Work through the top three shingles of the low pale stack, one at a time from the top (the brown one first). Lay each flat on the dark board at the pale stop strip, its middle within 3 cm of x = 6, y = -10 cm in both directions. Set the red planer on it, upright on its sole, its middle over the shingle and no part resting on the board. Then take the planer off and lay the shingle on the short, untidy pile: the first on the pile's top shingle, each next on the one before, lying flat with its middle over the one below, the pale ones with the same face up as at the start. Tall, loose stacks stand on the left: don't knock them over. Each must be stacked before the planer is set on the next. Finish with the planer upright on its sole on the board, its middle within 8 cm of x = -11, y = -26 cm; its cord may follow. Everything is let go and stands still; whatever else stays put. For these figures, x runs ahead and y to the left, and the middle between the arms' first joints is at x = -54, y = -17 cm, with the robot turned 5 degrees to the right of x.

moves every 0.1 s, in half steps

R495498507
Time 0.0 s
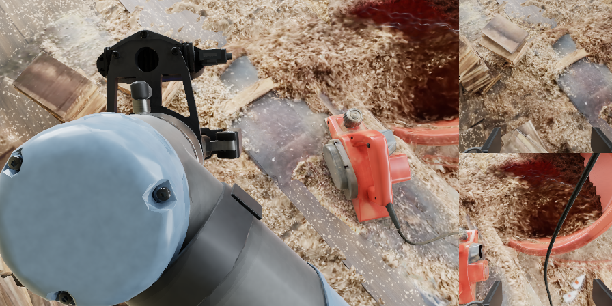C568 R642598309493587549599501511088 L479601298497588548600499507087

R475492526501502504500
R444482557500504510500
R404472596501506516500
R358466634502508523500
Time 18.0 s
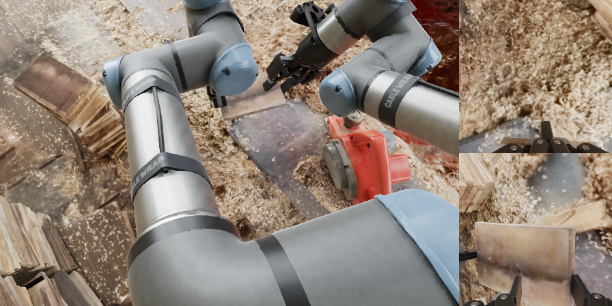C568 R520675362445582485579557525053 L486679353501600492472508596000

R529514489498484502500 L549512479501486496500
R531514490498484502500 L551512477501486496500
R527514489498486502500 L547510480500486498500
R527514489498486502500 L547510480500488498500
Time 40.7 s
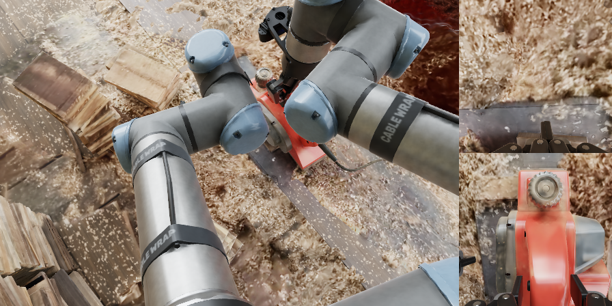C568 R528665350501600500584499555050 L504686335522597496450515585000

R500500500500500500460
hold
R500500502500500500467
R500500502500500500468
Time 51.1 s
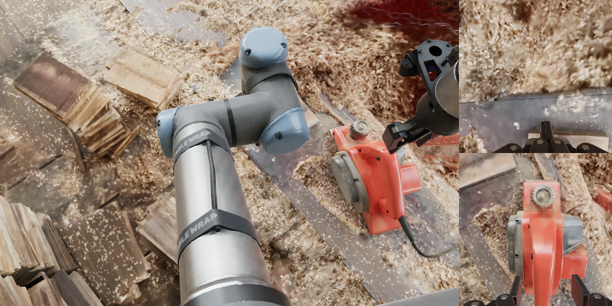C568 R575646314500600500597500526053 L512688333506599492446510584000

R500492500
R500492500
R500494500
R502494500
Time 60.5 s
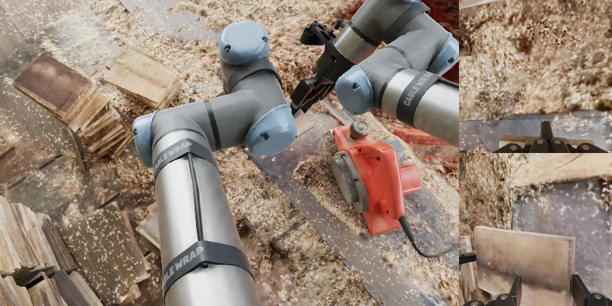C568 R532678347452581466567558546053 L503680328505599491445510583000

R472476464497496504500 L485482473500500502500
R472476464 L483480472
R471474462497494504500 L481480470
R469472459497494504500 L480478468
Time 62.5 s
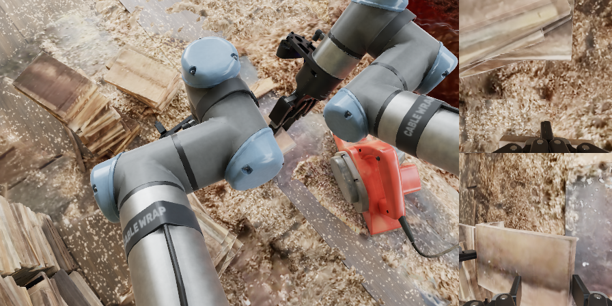C568 R519668331454580463563560549053 L490669310503599489443511581000

R470478466 L483484472
R470478466500496500500 L483484472500496500500
R466478465 L481482470
R464476463 L480482468
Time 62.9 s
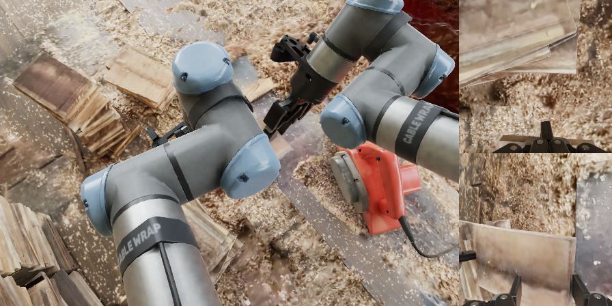C568 R516665327454581462563559550053 L487667306502599489441511580000

R470478468 L483484472500496500500
R470478468502498498500 L483486472
R468478465 L483486472
R466478463 L479484470500496500500
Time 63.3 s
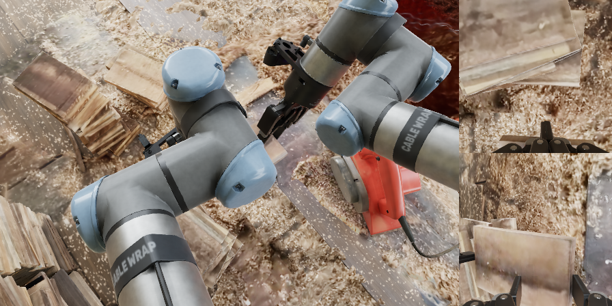C568 R512664323455581462563558551053 L485665303502599489440510579000

R464476463 L478484467
R470480466 L483486472
R470480466500498500500 L483488472500496500500
R468480465 L481488470
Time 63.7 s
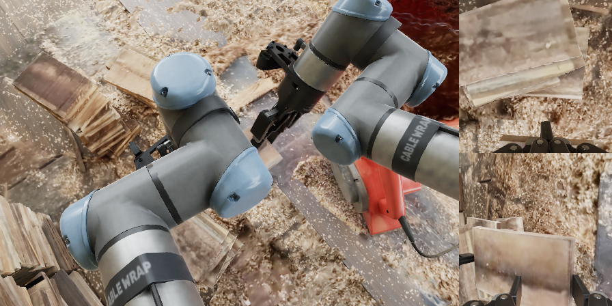C568 R509662320456582463564558551053 L482663299502599488439510578000

R466480463 L480488468
R465480461 L478486465498496500500
R470482466 L483488472
R470482466500498500500 L481488472
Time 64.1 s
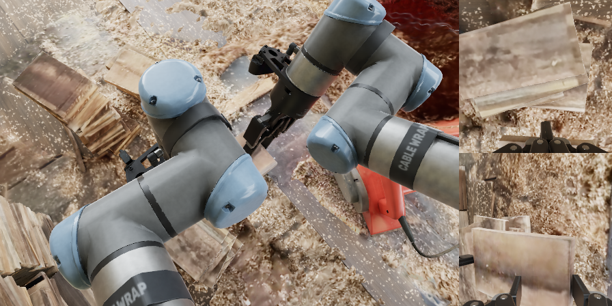C568 R506660317456582463564558551053 L479661295502599488438511577000

R468482463 L481490470
R467482461 L480490468
R465482459 L478488465
R470482464 L481492472
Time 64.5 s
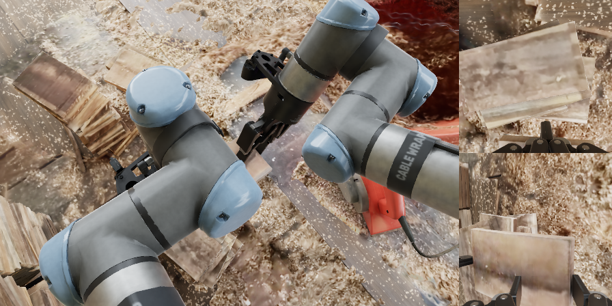C568 R503659313457582462564557551053 L476660291502599487437511577000

R470484464 L481492472
R471484462 L481492470500498500500
R467484459 L478492467
R466484457 L476490465
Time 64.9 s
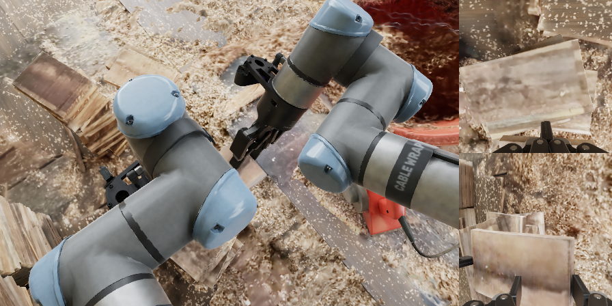C568 R500658310457582462564557551053 L474659288501599487437511577000

R470484464 L481492472
R471486462 L481492472
R471486462 L481494470
R469486459 L480494468
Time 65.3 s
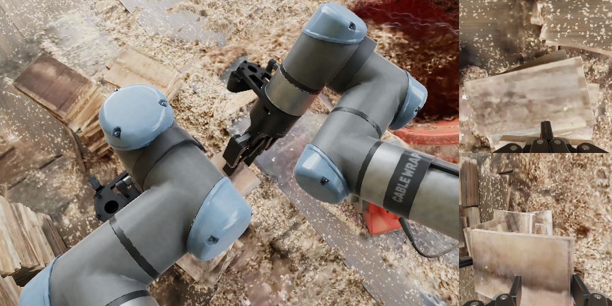C568 R497657305457582462564557551053 L470657283501599487436511576000

R467484457 L476494465
R473486462 L481494472
R471486462499498504500 L481494470
R471486460 L479494470
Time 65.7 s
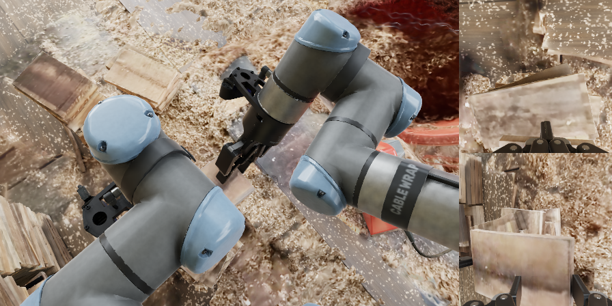C568 R494656302457582462564557551053 L467656279501599487436511576000

R469486457 L478494467
R468486455497500504500 L476494465498500500500
R473486462 L481496472
R471488460 L481498470
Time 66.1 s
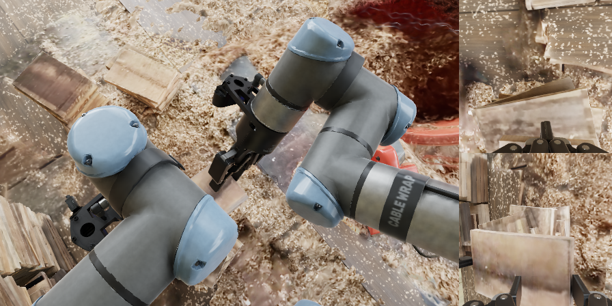C568 R491655298456582462564558551053 L465655276501599487436511576000

R471488460 L479498470
R467488457 L478498465
R466488455 L476498465
R471488462499500504500 L481498470
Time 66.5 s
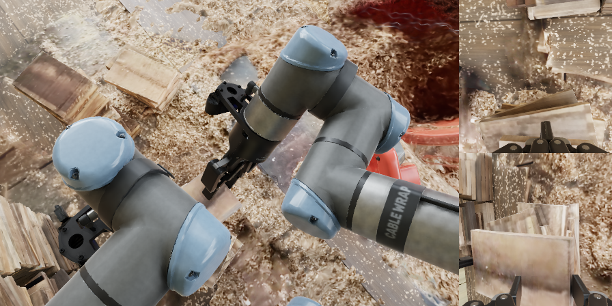C568 R488655293456581462564558550053 L461655271501599486436511576000

R471490462 L481500470
R471492460 L479502470
R469494457 L478504467
R468494455497500504500 L476504465
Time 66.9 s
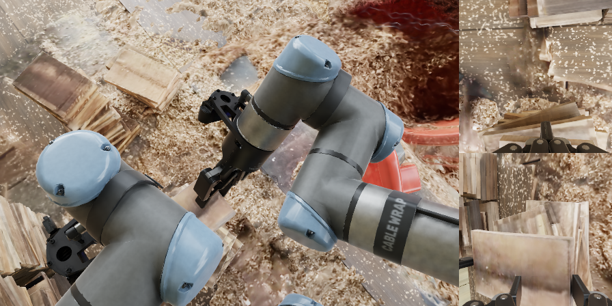C568 R485655290455581462563559550053 L458655267501599486436511576000

R473494462 L481504472
R478506467 L486516477
R481518474 L491526482
R484530477 L492538486
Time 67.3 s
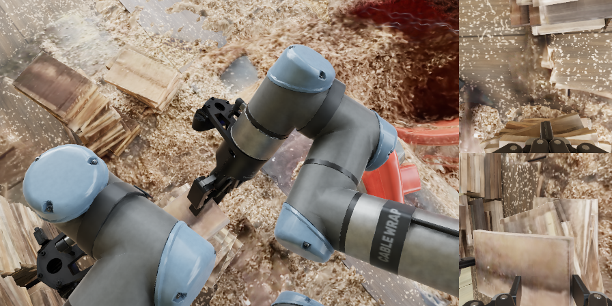C568 R482656287454580462563560550053 L456656264501599486436511576000

R486534479 L494542489
R489532482 L497540493
R490528486 L501536496
R494524489 L502530500
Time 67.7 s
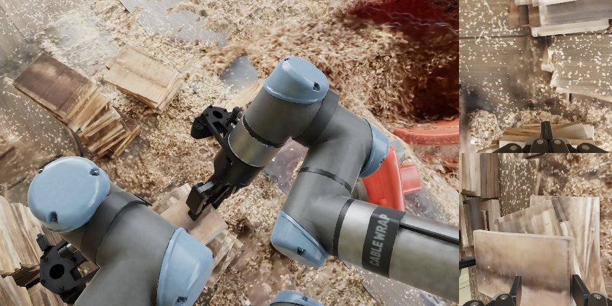C568 R481660285454580461563560549053 L455660263501599486436511576000

R494520491 L504526501
R496512491 L504520501
R496508491 L504514503
R499506494 L500510498
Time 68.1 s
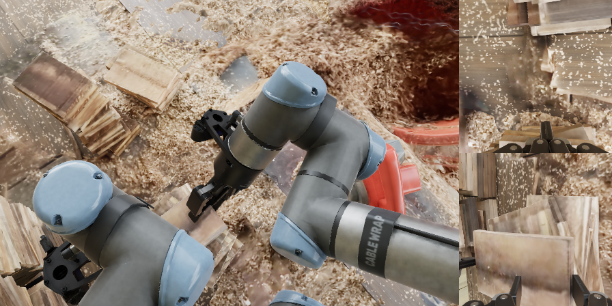C568 R481662285454580461563560549053 L455662263501599486436511576000

R502506498 L496506497
R506504501 L491504492
R511504506 L488502490
R515494509 L486490489
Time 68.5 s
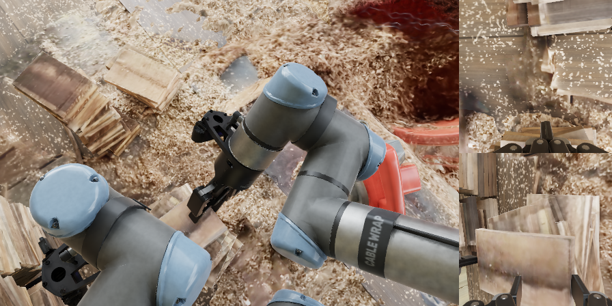C568 R482662285454580461562560550053 L454663262501599486436511576000

R518482512 L484478487
R515478509 L488476490
R511468506 L489466494
R507460505 L493462497
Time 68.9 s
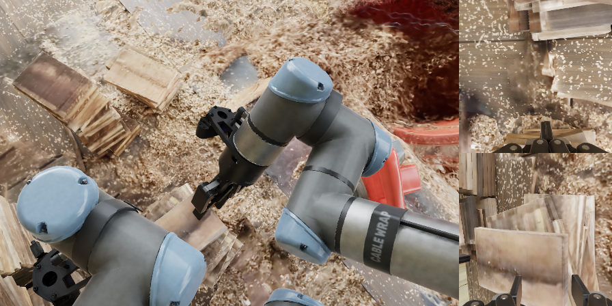C568 R483661286454580461563560549053 L453661261502599486436512576000

R504454503 L494456497
R502450502 L496452497
R502450502 L496454497
R502462502 L496466499
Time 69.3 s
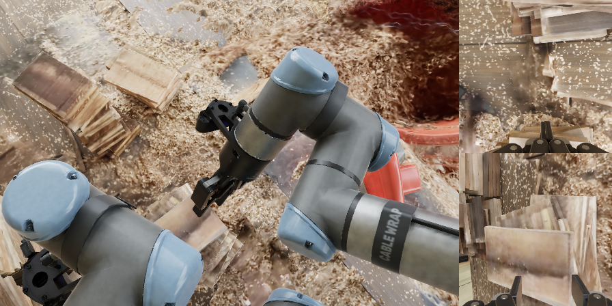C568 R484656287454580461563560549053 L452655261502599486436512576000

R500472500 L498478500
R500482500 L498486500
R500488500 L498492500
R500492500 L498496500
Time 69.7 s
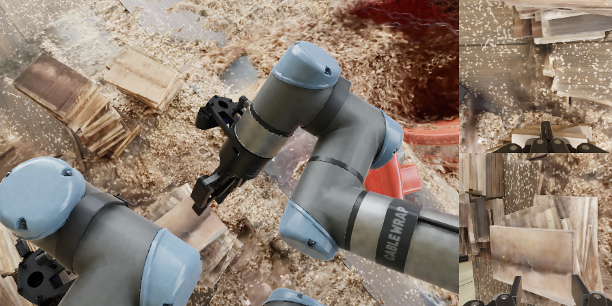C568 R484654287454580461563560549053 L452653260502599486436512576000

R500494500
R500496500
hold
hold
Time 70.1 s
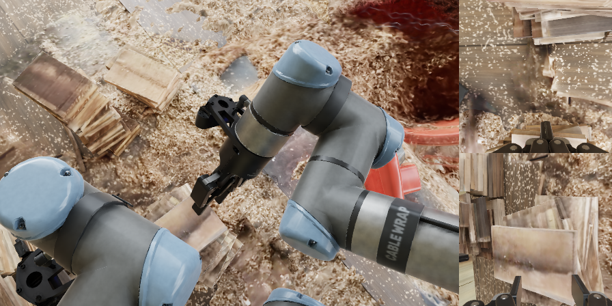C568 R484653287454580461562560550053 L452653260501599486436511576000

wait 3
R506500509500496502500 L504502511498502502500
R513502517500492502500 L508502524495504503500
R519502526499488504500 L512502535493504505500
R523504531499486504500 L513502541491506504500
R526506535499484506500 L514502545491506504500
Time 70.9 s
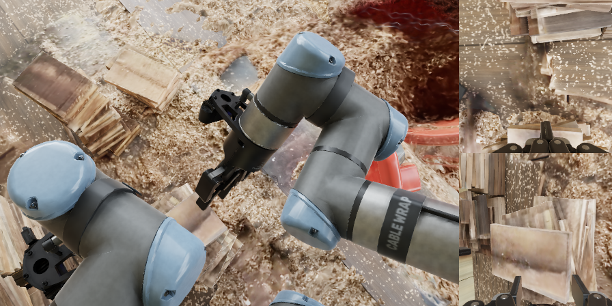C568 R486652289454579459559561552053 L453653264500599484438513577000

R525506537499484506500 L516502546491506504500
R524506535499484506500 L514502543491506504500
R520504534499488504500 L510502545493506503500
R516504534499492504500 L505502546493508503500
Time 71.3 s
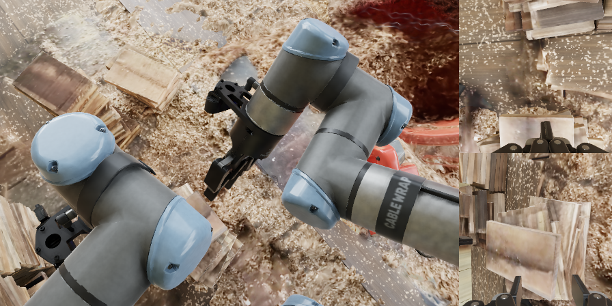C568 R489653294455578456554563556053 L455653269498598480439515578000

R514504533 L503502547496508501500
R512504535 L501502549496510501500
R512504535 L500500551496510501500
R512504535500498502500 L498500551496510501500
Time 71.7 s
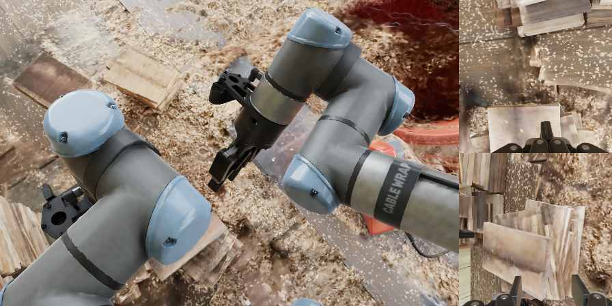C568 R490653297455577455553564556053 L455654274497598478442516580000

R510504532 L499500549496510501500
R508504532500500502500 L497500548498510502500
R506504532498502502500 L497500548498512500500
R504504531498504502500 L495500548498512500500
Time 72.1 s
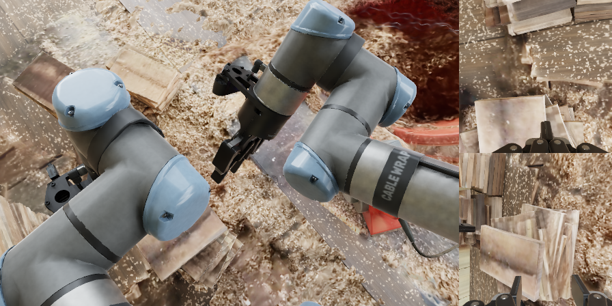C568 R491652301454577455552564556053 L455654280495597477446517582000

R502504533 L493500549498512500500
R502502533500506500500 L493500549498512500500
R502502533500506500500 L493500549498512500500
R500502531500506500500 L493500548500512500500
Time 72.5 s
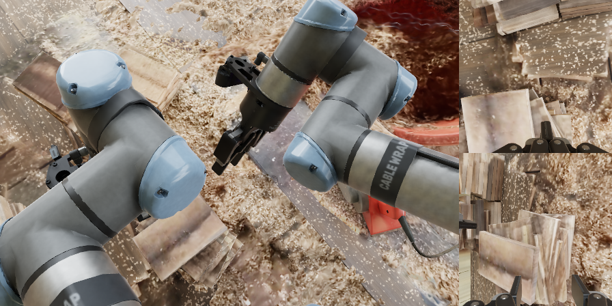C568 R492652305453576456553565555053 L454654286494597476450518585000

R500504531500508500500 L493500548500512500500
R498504530500508500500 L493500549500512500500
R498504530500508500500 L491500549498514500500
R498504530500508500500 L491500549498514498500
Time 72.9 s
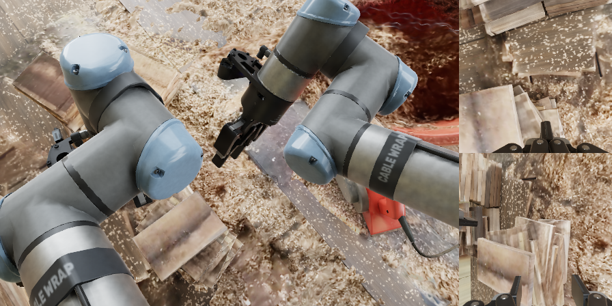C568 R491652309451576457554565553053 L453654292493597476454518587000

R498502532500508500500 L491500549498514498500
R498502532500510500500 L491500549498514498500
R498502530500508500500 L491500547500512498500
R498504530500510500500 L491500547500512498500
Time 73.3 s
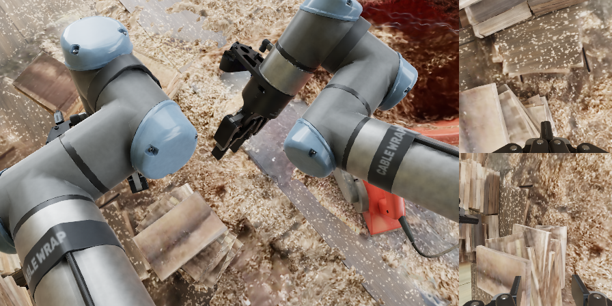C568 R491652312450576459556565552053 L451654297493597476459519589000

R496504530500510500500 L491498547500512498500
R496504530500510500500 L493498549500512498500
R496504530500510500500 L492498551500514498500
R496502530500510500500 L492500551498514498500
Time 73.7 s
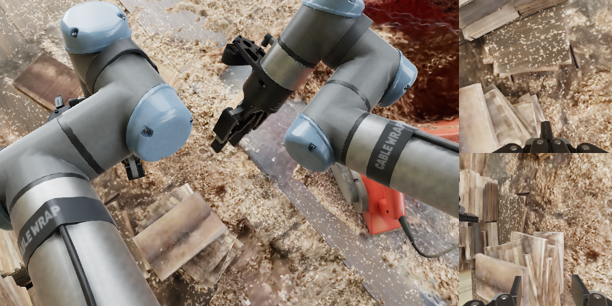C568 R491652315448576461557565550053 L450653302492597477463519591000

R494502529500510502500 L492500551498514498500
R494502529500510500500 L493500548498512498500
R494504529500510500500 L491500547498512500500
R494504529500510500500 L491500547500514500500
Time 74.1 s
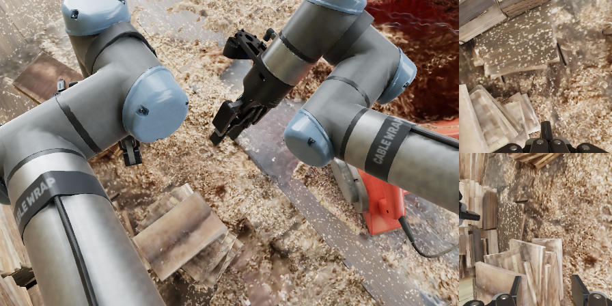C568 R490651319446576463559565547053 L449653309492597477469520593000

R494504529500510500500 L491500547500514498500
R494504529498512500500 L491500549500514498500
R494502529498512500500 L491500549500514498500
R492502529500512500500 L491500549498514498500
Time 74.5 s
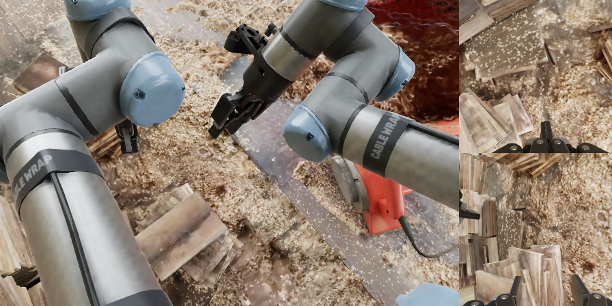C568 R490651323444575465561566544053 L447653315491597477474520595000

R492502529500510500500 L493500548498512498500
R492504529500510500500 L493500548498512498500
R492504529500512500500 L491500547498514498500
R490504529500512500500 L491500547498514498500
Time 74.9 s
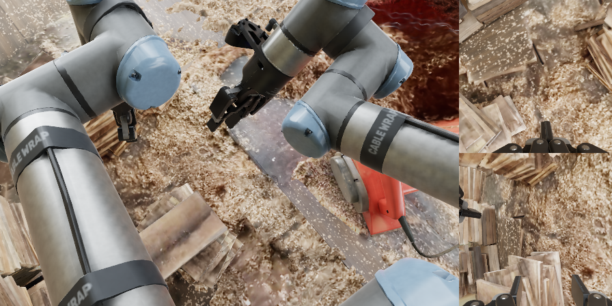C568 R489651325443575467562566542053 L446653320491597477479521596000

R490504529500512500500 L491500549498514498500
R490504529500512500500 L491500549498514498500
R490504529500512500500 L491500549498514498500
R491506527500512500500 L491500547500514498500
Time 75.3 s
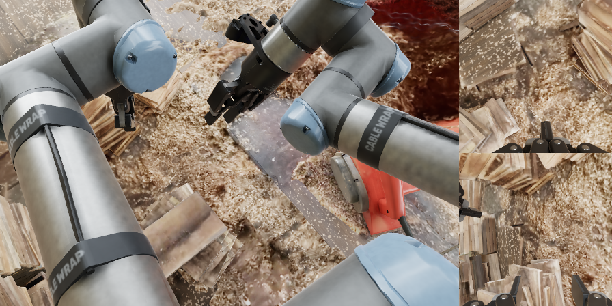C568 R488651329441575471565566539053 L445653326490597477485521597000

R489506526500512500500 L489502547500514498500
R488506528500512500500 L489502547498514498500
R487506528500512500500 L489502547498514498500
R487506528500514500500 L489502549498514498500
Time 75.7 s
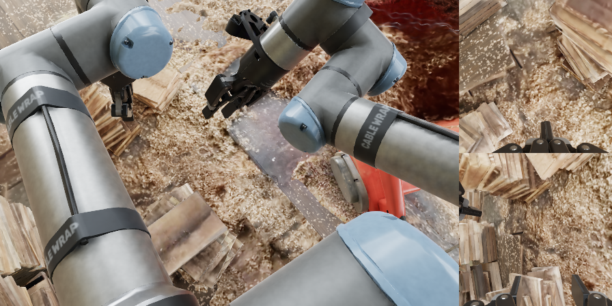C568 R486651332439575474566566536053 L443653332490597478491522597000

R487506528500514500500 L489502549498514498500
R487506528500514500500 L489502549498514498500
R487506528500512500500 L489502547498512498500
R487506528500512500500 L489504545498512498500
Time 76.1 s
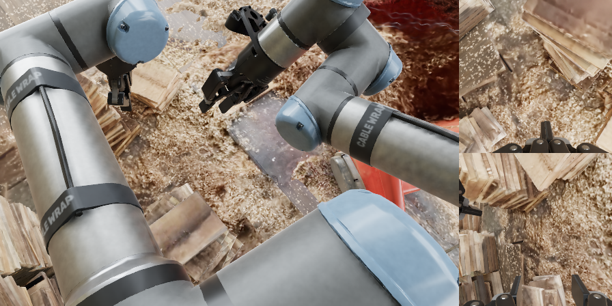C568 R485651335438575477568566532053 L442653337489597478497522597000

R485506528500514500500 L487504544498512498500
R483508527500514500500 L487504546498514498500
R483508527500514500500 L487504546498514498500
R481508527500514500500 L487506548498514498500
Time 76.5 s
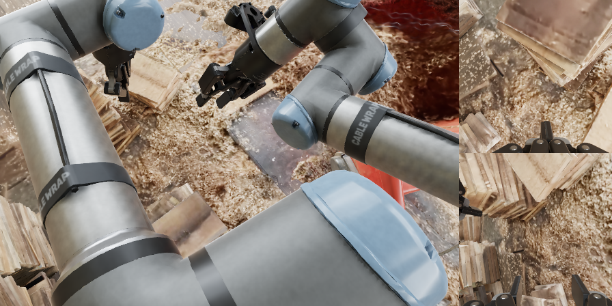C568 R483651339436575481569566528053 L440654343489597478502523597000

R481508527500514500500 L487506548498514498500
R481508525500514500500 L487506546498514498500
R479508524500514500500 L485506544498514498500
R477510524500514500500 L483506544498514498500
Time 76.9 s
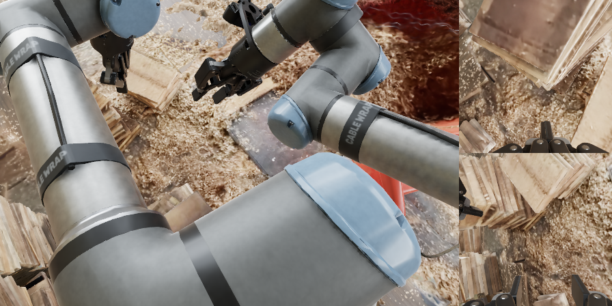C568 R481652342435575484571566525053 L438654348489597478507523597000

R475510524500516502500 L483508544496514497500
R473512523500516502500 L482508543496514497500
R473512523500516502500 L481508545496514497500
R471512523500516500500 L481508545496514497500
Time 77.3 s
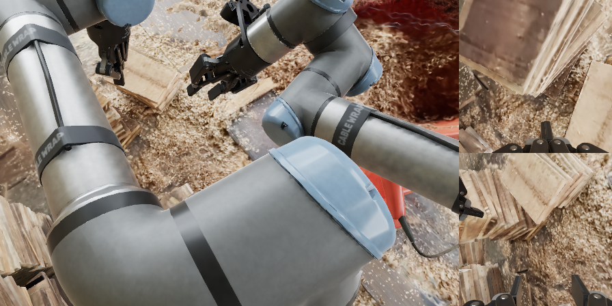C568 R478653345434574489572567520053 L436655354488597477514524596000

R474512521500516500500 L482508543498512498500
R472512521500516500500 L480510541498512498500
R468514520500518500500 L478512539498512498500
R466514520500518500500 L476512538496512497500
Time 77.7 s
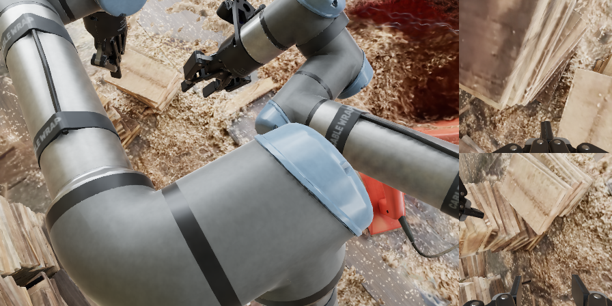C568 R475653348433574494573567515053 L433656359488597477519525595000

R464516520500518500500 L474514538496514497500
R463516521500518500500 L474514540496514497500
R463516521500520500500 L472514539496514497500
R468516518500516500500 L478512532496512497500
